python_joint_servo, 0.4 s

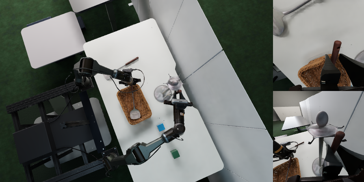R joints 9 129 -126 67 57 -77, 559 -60 347, 43 85 -31, 89 -46 -2, 24. L joints -26 109 -64 6 41 -104, 331 159 85, 12 0 -99, 95 -30 12, 37. Camera 274 -96 1248, 6 15 -99, 93 -38 0
right.servo_j([0.155, 2.243, -2.199, 1.161, 0.992, -1.347])
right.gripper.move(0.024)
left.servo_j([-0.459, 1.908, -1.116, 0.105, 0.721, -1.816])
left.gripper.move(0.037)

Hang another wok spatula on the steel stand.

right.gripper.move(0.023)
left.servo_j([-0.444, 1.918, -1.098, 0.105, 0.683, -1.796])
left.gripper.move(0.031)
